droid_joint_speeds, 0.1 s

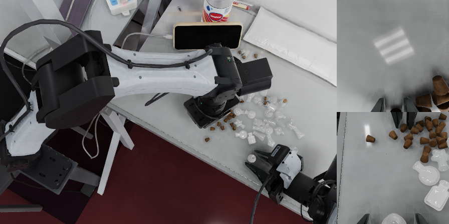R joints 5 100 24 12 -61 -60, 239 -144 18, 14 89 -44, 99 -17 -1, 32. L joints -46 127 95 -58 5 -109, 280 -5 14, -5 -7 -100, 89 -46 -1, 14. Camera 58 -22 795, 23 13 -96, 49 -87 0

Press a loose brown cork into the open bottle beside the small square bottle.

[0.00, 0.00, 0.00, 0.00, 0.00, 0.00, 0.66, 0.00, 0.00, -0.01, 0.01, 0.00, -0.01, 0.86]
